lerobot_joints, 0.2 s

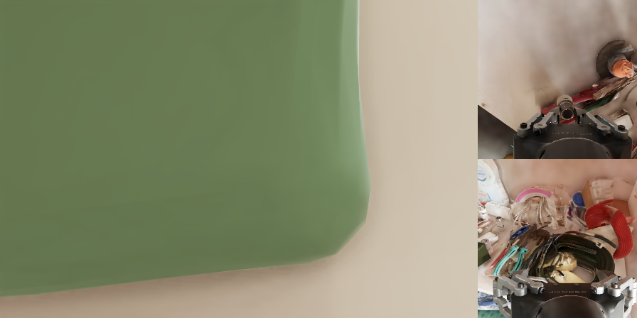R joints -111 77 72 135 17 -33 -38, 295 -342 179, 77 19 -61, 25 -97 2, 104. L joints 12 -46 30 -99 -160 0 -79, 426 110 77, 0 -27 -96, 70 -69 20, 23. Camera 428 245 1142, -1 -24 -97, -100 4 0
{"right_j1.pos": -111.0, "right_j2.pos": 76.9, "right_j3.pos": 72.1, "right_j4.pos": 135.3, "right_j5.pos": 16.6, "right_j6.pos": -32.9, "right_j7.pos": -38.2, "right_grip.pos": 100, "left_j1.pos": 11.7, "left_j2.pos": -46.4, "left_j3.pos": 30.0, "left_j4.pos": -99.0, "left_j5.pos": -159.5, "left_j6.pos": -0.4, "left_j7.pos": -79.4, "left_grip.pos": 22}

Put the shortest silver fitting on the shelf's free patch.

{"right_j1.pos": -111.0, "right_j2.pos": 76.9, "right_j3.pos": 72.1, "right_j4.pos": 135.3, "right_j5.pos": 16.6, "right_j6.pos": -32.9, "right_j7.pos": -38.2, "right_grip.pos": 100, "left_j1.pos": 11.5, "left_j2.pos": -44.7, "left_j3.pos": 30.0, "left_j4.pos": -96.2, "left_j5.pos": -160.6, "left_j6.pos": 3.6, "left_j7.pos": -80.4, "left_grip.pos": 0}
